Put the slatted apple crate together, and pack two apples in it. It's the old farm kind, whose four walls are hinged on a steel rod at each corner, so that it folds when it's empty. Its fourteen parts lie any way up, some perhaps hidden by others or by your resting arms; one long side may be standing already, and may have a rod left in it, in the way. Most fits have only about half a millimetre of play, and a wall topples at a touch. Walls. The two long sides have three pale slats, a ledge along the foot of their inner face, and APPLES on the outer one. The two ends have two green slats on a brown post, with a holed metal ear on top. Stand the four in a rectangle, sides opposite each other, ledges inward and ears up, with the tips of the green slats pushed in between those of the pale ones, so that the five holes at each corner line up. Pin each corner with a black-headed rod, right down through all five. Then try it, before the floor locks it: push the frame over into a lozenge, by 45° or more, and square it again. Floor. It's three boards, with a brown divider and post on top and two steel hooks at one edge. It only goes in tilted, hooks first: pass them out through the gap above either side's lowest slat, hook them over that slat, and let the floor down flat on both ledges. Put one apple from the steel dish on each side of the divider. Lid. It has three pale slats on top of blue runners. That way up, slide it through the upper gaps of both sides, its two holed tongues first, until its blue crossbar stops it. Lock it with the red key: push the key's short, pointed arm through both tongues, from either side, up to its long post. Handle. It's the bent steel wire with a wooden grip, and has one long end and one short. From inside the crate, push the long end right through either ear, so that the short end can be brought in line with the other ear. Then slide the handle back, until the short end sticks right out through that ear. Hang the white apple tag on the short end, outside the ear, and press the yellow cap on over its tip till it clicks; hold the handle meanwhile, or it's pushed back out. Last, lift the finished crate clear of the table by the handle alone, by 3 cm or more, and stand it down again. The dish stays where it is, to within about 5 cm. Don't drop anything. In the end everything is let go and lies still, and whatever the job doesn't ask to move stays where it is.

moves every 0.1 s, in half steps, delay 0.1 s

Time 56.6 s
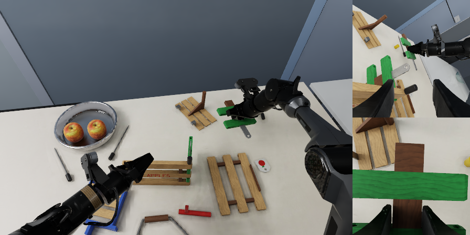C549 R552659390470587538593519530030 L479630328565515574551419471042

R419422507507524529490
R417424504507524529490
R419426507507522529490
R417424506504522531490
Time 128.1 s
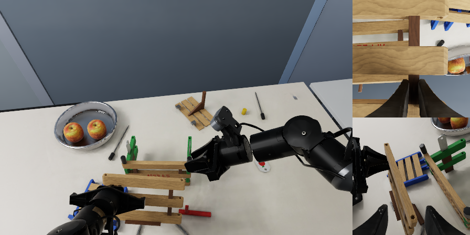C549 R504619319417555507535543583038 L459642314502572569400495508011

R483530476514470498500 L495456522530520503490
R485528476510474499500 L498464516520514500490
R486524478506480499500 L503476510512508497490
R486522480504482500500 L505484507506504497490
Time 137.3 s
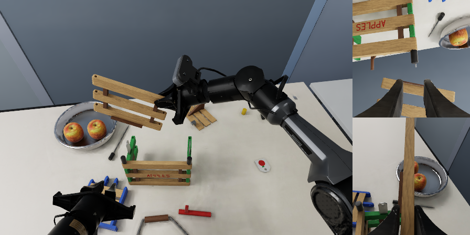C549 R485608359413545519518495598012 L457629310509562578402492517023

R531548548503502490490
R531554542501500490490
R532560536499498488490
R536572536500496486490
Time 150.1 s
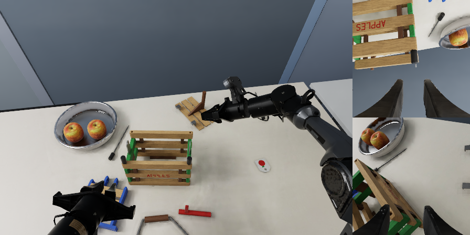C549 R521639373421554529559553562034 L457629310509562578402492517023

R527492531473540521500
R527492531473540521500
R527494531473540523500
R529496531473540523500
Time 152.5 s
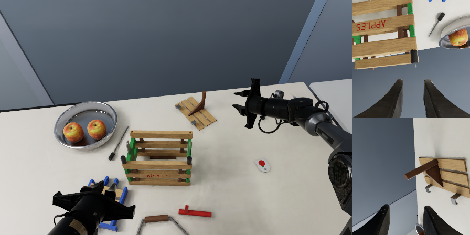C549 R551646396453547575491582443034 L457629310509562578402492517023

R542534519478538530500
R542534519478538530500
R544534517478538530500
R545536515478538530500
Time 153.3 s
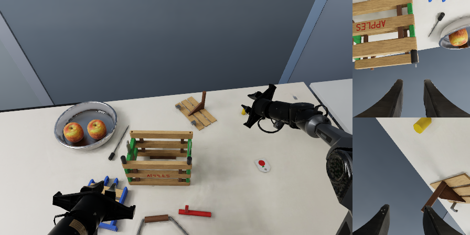C549 R564654401471553580444558441034 L457629310509562578402492517023

R545540511482540530500
R545540509482540530500
R543540509485538528500
R540538507485532524500
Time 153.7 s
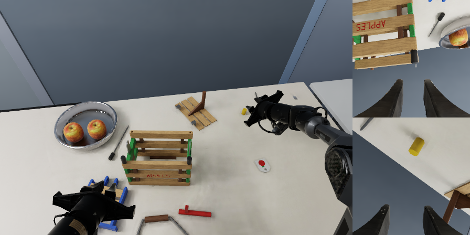C549 R570659402480556580424543451034 L457629310509562578402492517023

R534532506488528521500
R522522505492518513500
R517516506495514509500
R517514506497512510500
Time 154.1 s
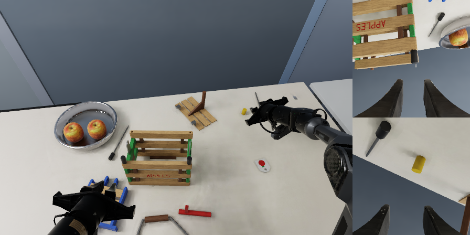C549 R575664402486560579414532461034 L457629310509562578402492517023

R519516506495514511500
R519516506495516511500
R519516508495516511500
R517514508497514508500
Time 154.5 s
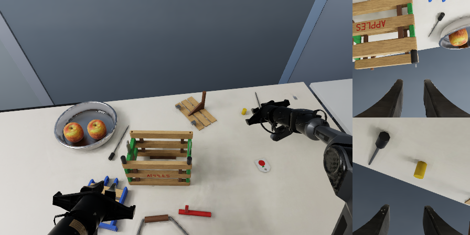C549 R576665402488561578410526466034 L457629310509562578402492517023

R513510508497508506500
R509506507
R507504507
R505502507
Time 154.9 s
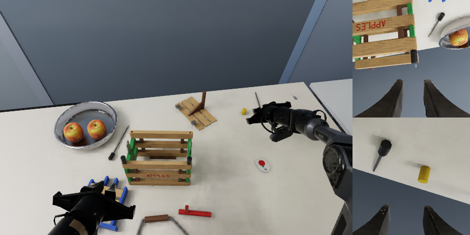C549 R578667402490562578407522471034 L457629310509562578402492517023

R504502504
R502502504
hold
hold
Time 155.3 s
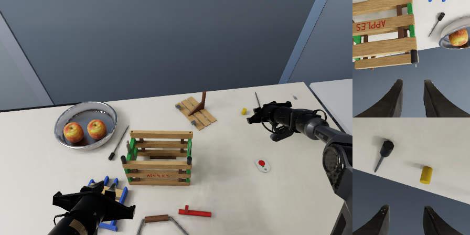C549 R579667403491562578407523471034 L457629310509562578402492517023

hold
hold
R512512501497512510500
R526524501492526517500
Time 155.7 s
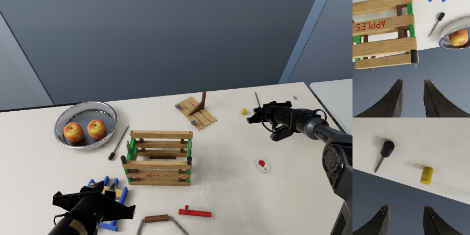C549 R579667403491562578407523471034 L457629310509562578402492517023

R536532502491534523500
R540532503491536523500
R538526504494532517500
R534520504494528515500
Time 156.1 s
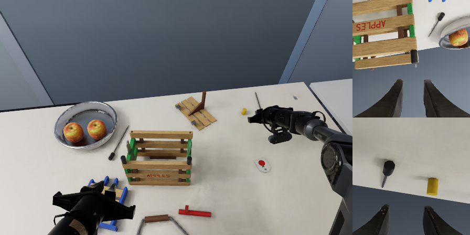C549 R583673403496565576402510486034 L457629310509562578402492517023

R528516503497524512500
R522512503497520510500
R522512503497516508500
R522512503497518508500
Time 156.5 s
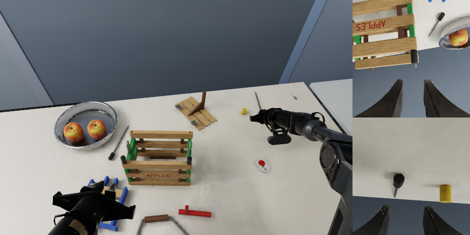C549 R586675404499567575400504495034 L457629310509562578402492517023

R522512503497516508500
R518510500498514504500
R514506500500508502500
R510502499
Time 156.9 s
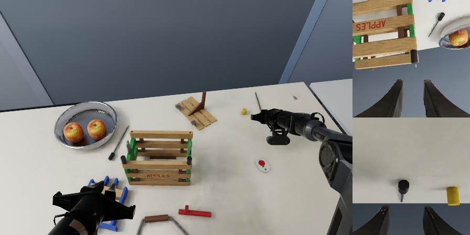C549 R588676404501568574400500502034 L457629310509562578402492517023

R508500501
R506502499
R504502498
R504502498
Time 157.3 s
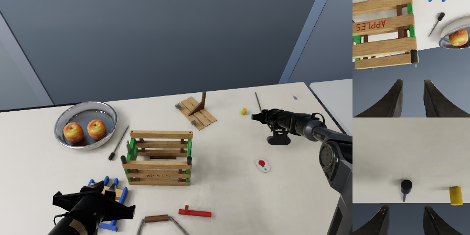C549 R588676404502567574400500503034 L457629310509562578402492517023

R504502498
hold
hold
hold
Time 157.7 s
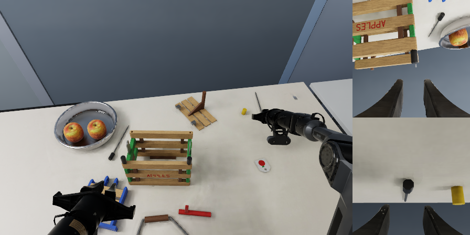C549 R589676404503567574400500504034 L457629310509562578402492517023

hold
R499514510
R498522520
R497522524
R497514526
R497508524
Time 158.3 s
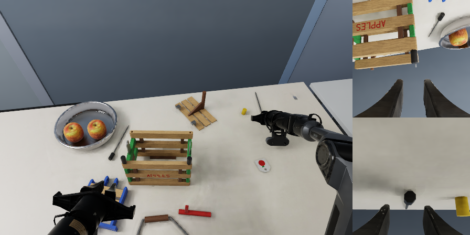C549 R590681406503568573400500504034 L457629310509562578402492517023

R497506522
R496502518
R496502518
R496502518
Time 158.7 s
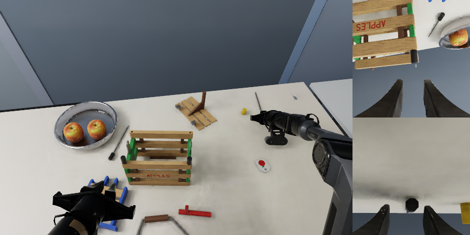C549 R590683408503568573400500505034 L457629310509562578402492517023

R496502520
R494502517
R494498513
R493498509
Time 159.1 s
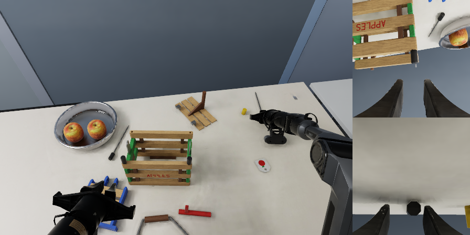C549 R590684410503568573400500505034 L457629310509562578402492517023

R491498505
R491496505
R491498505
R491498505
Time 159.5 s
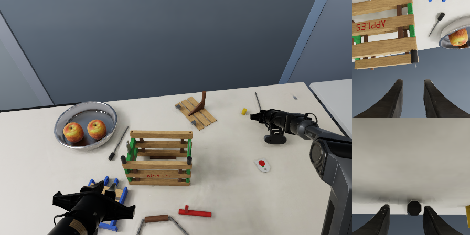C549 R591684411503568574400500505034 L457629310509562578402492517023

R492496503
R494498503
R496498502
hold
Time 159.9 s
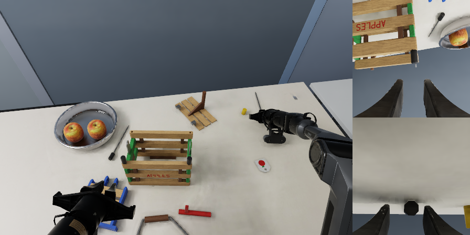C549 R590684411503568574400500504034 L457629310509562578402492517023

hold
hold
R500498500498500500473 L509504509501496490500
R500498500498500500473 L518506516500492482500
R500498500500500500486 L527508525499488470500
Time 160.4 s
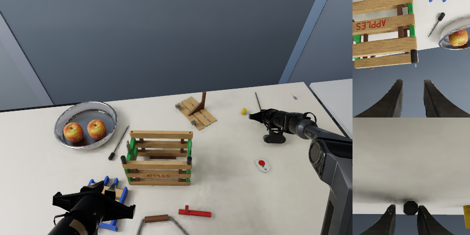C549 R590684411503568573400500504017 L458629310509561578401495516023

R500498500500500500494 L535508530500488462500
R500500500500500500494 L537508530499486458500
R500500500500502500494 L535508528497486455500
R500486500 L531508524497486455500
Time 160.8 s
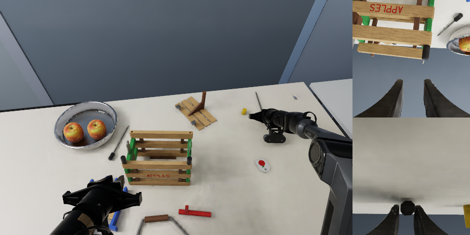C549 R590684411503568573400500504014 L463629314517558580402519507023

R500472498 L532506522495488455500
R492452497501492494490 L528506517493488457500
R486434498503484488490 L528506515493488457500
R474426497506472483490 L527506513491488457500
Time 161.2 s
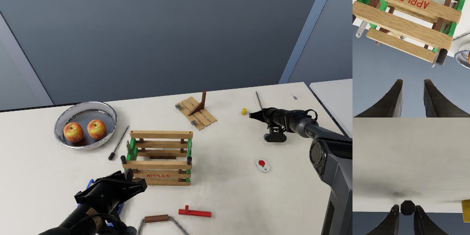C549 R589681411503568573400502503014 L467628317524555580408540500023

R462426496508464479490 L527504511491488455500
R457426493511460475490 L525506509489490456500
R453430491511456471490 L523506507487490456500
R451436486509456471490 L524506503485490456500
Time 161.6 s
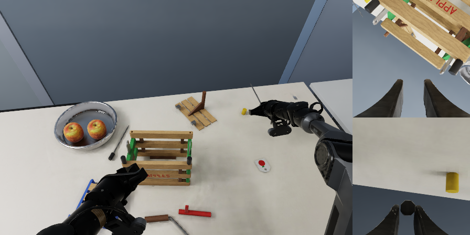C549 R585670411497565576402513485014 L471627319532550580422562492023

R449440484509458471490 L524506501483488456500
R448444482510458469490 L516510500487492470500
R448444480510458469490 L508514501492496485500
R448446480512458469490 L504514500
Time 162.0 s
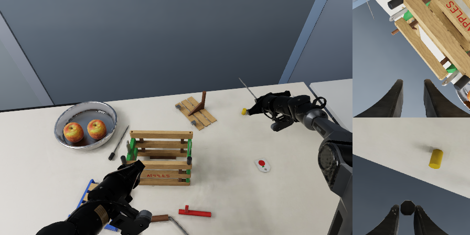C549 R577660409489561578411529465014 L474626319537547580437576484023

R448446480512458469490 L502516500
R448446480512458469490 L502518500
R446448478514460467490 L502518500
R444446477514460467490 L500514500
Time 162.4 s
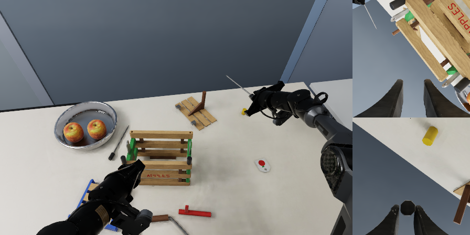C549 R568651406480559578429547447014 L475627319538548579438577483023

R444444477516460468490 L500508500
R444448475516460468490
R446448476518460468490
R446448476518460468490
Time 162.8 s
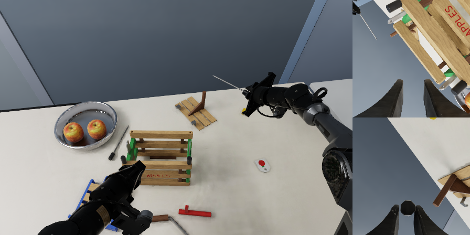C549 R560644404473556578448560439014 L475628319538548579438576483023

R446450476518460468490
R445450473518460468490
R444448475520460468490
R447446474522462468490
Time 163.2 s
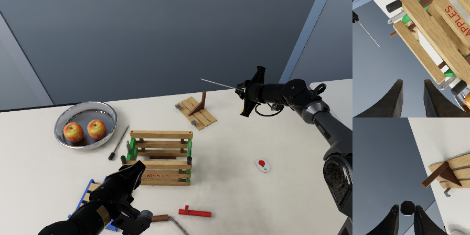C549 R551638400465555576472571436014 L475628319538548579438576483023

R447446474522462468490
R449448474522462468490
R449450472524462467490
R449452470524462467490
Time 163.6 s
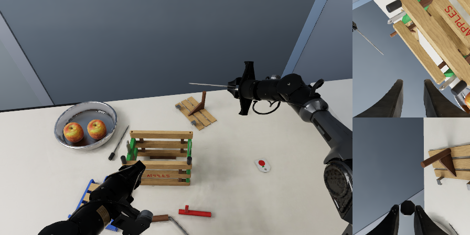C549 R542630396457553573500581441014 L475628319538548579438576483023

R451452470524462469490
R451452470524462469490
R453454468524464469490
R453456468524464467490
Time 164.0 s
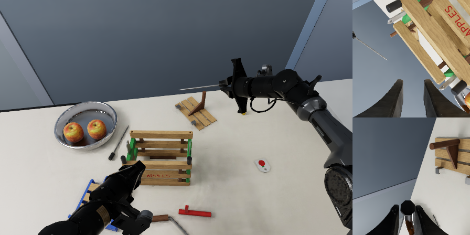C549 R533624392450553569525585453014 L475628319538548579438576483023

R456458467526464467490
R458460467526464469490
R460462467526464469490
R462462467526464469490
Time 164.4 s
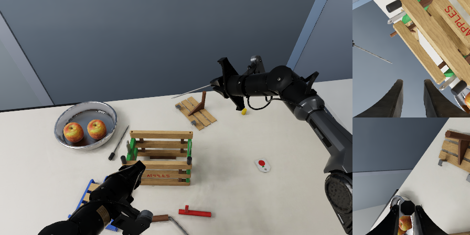C549 R527620387446553565544584468014 L475628319538548579438576483023

R462464465526464467490
R464466466526464467490
R466466466526464467490
R470468466526466469490
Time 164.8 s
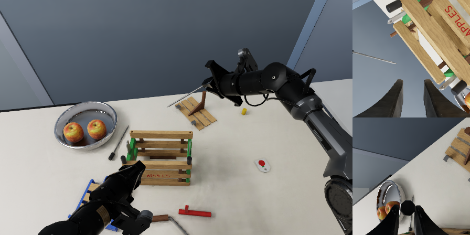C549 R520616383442555560562578489014 L475628319538548579438576483023

R472470467526466469490
R474472467526466469490
R476474467526466467490
R480474467526466467490
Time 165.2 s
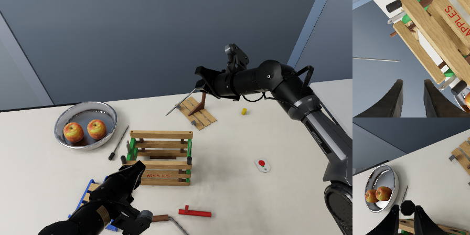C549 R515613378440558555574566510014 L475628319538548579438576483023

R481476470526466467490
R485478470526466467490
R487480470526466467490
R491482471524466467490
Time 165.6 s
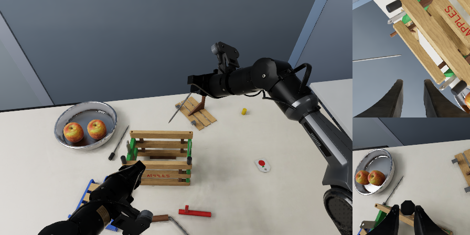C549 R511611373440562551580550532014 L475628319538548579438576483023

R493482475524468467490
R496484481517478476490
R500486484517480478490
R502488484517480478490
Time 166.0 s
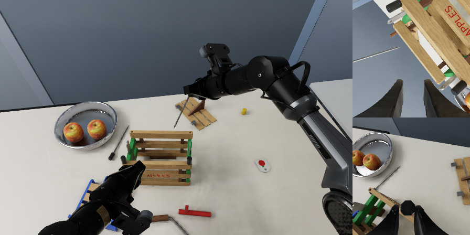C549 R509610369443567547580534550014 L475628319538548579438576483023

R502488486517480478490
R504488484517478476490
R506488483517476472490
R506488487515480476490
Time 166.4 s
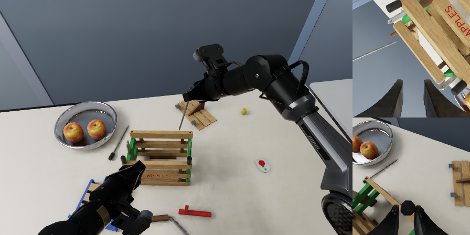C549 R508610367445571545577521561014 L475628319538548579438576483023

R505488491510488485490
R504488496507494495490
R504490500
R504490500
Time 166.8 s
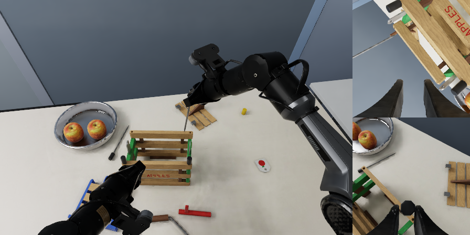C549 R509610365448573544573512567014 L475628319538548579438576483023

R504490500
R504490500
R502492500
R502496502
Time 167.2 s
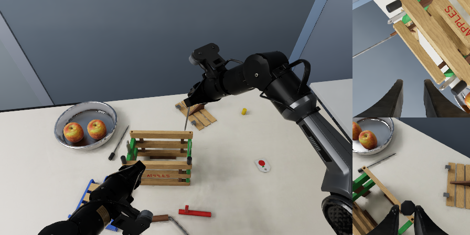C549 R509609365448573544573511568014 L475628319538548579438576483023

hold
hold
R502500496505492489490
R505502491510484479490
R507502491508484479490
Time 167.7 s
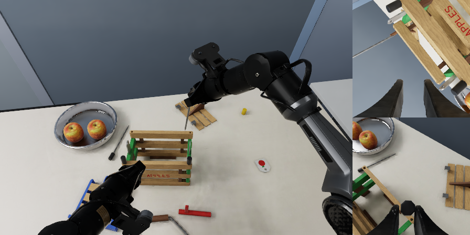C549 R509608365448573545572508569014 L475628319538548579438576483023

R505504493504490484490
R503504494501496492490
R498506496
R498508498
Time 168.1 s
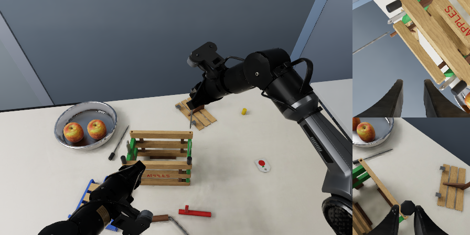C549 R510607364451575545568501573014 L475628319538548579438576483023

R498508498
R500508498
R500506498
R500506500
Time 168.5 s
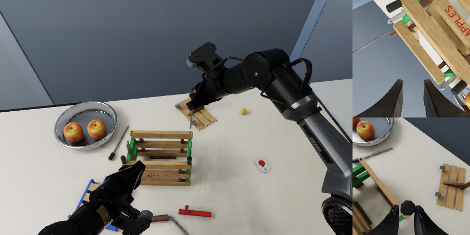C549 R510608364452575545568500573014 L475628319538548579438576483023

R500504500
R500504500
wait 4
R500508502
R500514502
R500518502
R500518504
R499512506
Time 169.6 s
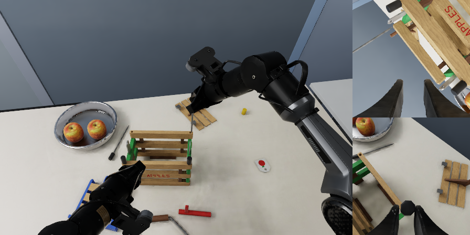C549 R510612364453577543568501573014 L475628319538548579438576483023

R500508504
R500508502
R500514502
R500520502
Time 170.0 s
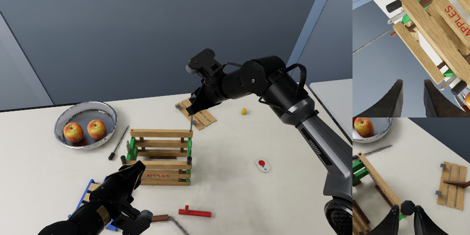C549 R510612364452575545568499574014 L475628319538548579438576483023

R500520500
R500520498
R500520498
R500520496494500501490
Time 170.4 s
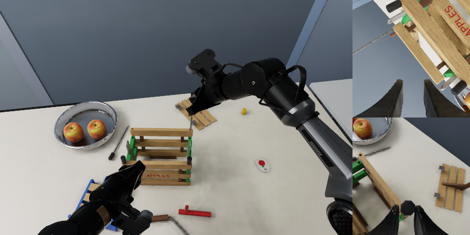C549 R510612365452574546568498574014 L475628319538549579438576483023

R500520496494500501490
R500520496494500501490
R498520496492500501490
R498518496492500501490
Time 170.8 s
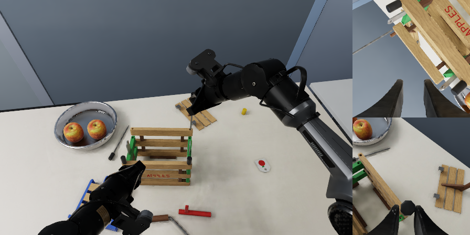C549 R510612365451574547568498573014 L475628319538549579438576483023

R498518496494500499490
R499516494494500497490
R499516494494500497490
R499516494494500497490
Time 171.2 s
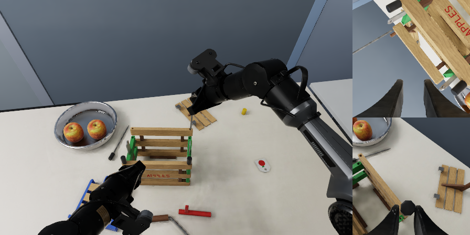C549 R510612365451573547568499573014 L475628319538549579438576483023

R498514496
R498512496
R498512496
R498512496
R498512496
R498512496
R498512496
R498512496
R498512496
R498512496
R498512496
R498506502
R497498506498500500490
R497494512494500499490
R498492516492500499490
R499494512
R499494506
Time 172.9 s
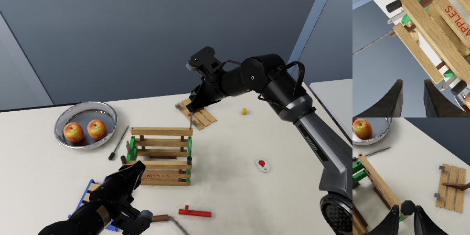C549 R510612367451576544568501574014 L475628319538549579438576483023

R500494504
R500494504
R500494504
R500494504
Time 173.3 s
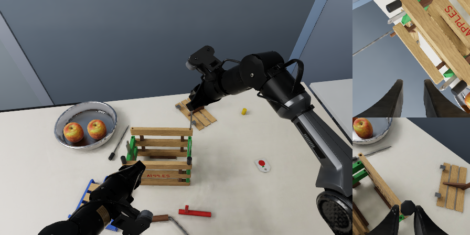C549 R510612367451576543568501574014 L475628319538549579438576483023

R502494504
R500494502
R500494502
R500494500
